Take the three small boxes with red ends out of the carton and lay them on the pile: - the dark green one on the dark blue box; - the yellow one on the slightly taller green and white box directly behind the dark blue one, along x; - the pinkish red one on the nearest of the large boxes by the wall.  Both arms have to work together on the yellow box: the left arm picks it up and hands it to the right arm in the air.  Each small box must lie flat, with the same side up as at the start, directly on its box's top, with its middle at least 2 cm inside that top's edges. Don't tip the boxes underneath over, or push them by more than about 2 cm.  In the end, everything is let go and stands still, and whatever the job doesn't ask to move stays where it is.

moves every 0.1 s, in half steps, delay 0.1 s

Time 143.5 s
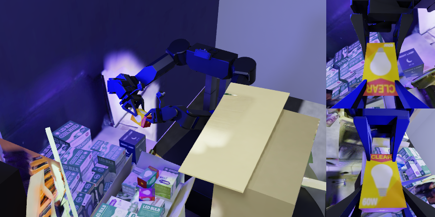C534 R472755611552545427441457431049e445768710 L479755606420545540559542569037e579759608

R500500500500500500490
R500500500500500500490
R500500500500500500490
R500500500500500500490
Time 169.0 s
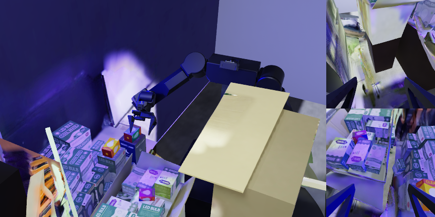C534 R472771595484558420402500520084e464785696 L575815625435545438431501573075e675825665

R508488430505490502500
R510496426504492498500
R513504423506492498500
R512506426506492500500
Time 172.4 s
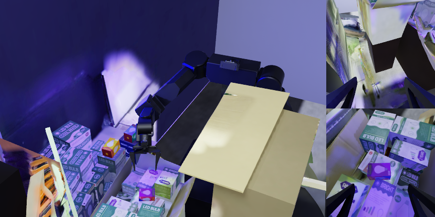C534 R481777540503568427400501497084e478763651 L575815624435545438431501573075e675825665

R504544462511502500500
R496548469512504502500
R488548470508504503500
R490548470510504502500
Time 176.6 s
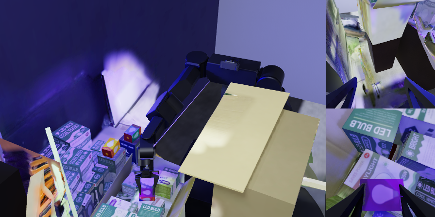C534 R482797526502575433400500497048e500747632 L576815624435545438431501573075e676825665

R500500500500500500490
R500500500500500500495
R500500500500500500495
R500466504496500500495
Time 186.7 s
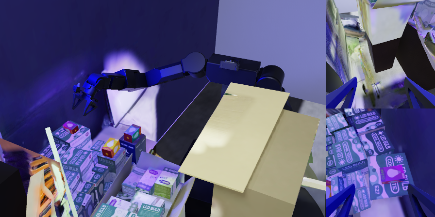C534 R394769635453569445424500565083e455765723 L575815625435545438431501573075e675825665

hold
hold
hold
hold
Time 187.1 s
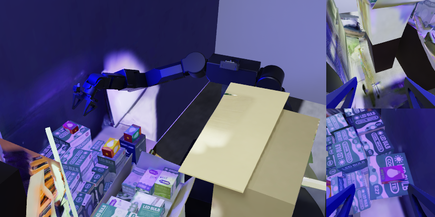C534 R394769635453569445424500565083e455765723 L575815625435545438431501573075e675825665

hold
hold
hold
hold
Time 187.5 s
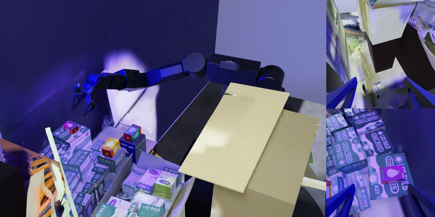C534 R393769635453569445424500565083e455765723 L575815625435545438431501573075e675825665

done
